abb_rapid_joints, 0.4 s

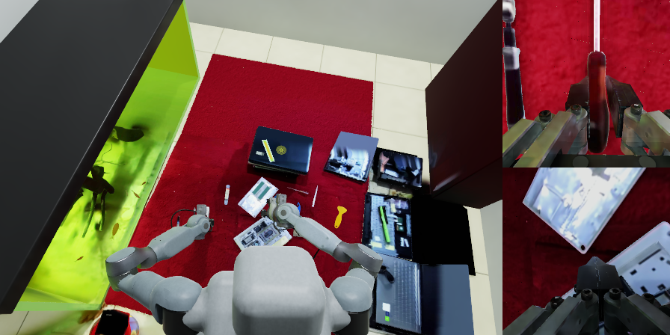R joints -35 61 -34 81 100 -29 38, 447 -25 66, 26 34 -90, 0 -94 -35, 0. L joints 35 -42 43 -83 -93 23 -37, 418 261 22, 31 0 -95, 0 -100 0, 15. Camera 1 50 1538, 44 -1 -90, 0 -100 1
T_ROB_R: MoveAbsJ [-34.7,61.5,-33.9,80.7,100.0,-28.9,38.2], vmax, fine, tool0;
T_ROB_R: g_MoveTo 0.0;
T_ROB_L: MoveAbsJ [35.4,-42.2,43.2,-83.4,-93.2,23.3,-37.3], vmax, fine, tool0;
T_ROB_L: g_MoveTo 14.7;

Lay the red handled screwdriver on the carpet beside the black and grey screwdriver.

T_ROB_R: MoveAbsJ [-33.5,60.9,-35.5,80.6,100.6,-28.3,38.2], vmax, fine, tool0;
T_ROB_L: MoveAbsJ [35.5,-42.3,43.3,-83.2,-93.1,23.2,-37.1], vmax, fine, tool0;
T_ROB_L: g_MoveTo 0.0;
